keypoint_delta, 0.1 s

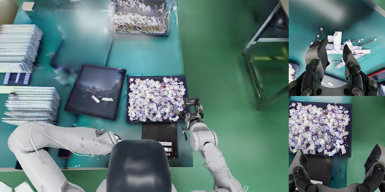R 232 998 376, -10 56 82, 99 2 11, 121. L -176 1167 183, 1 100 2, -87 2 -49, 27. Camera 1220, 0 91 41, 100 0 0

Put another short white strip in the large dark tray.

L502503496492499497502500499
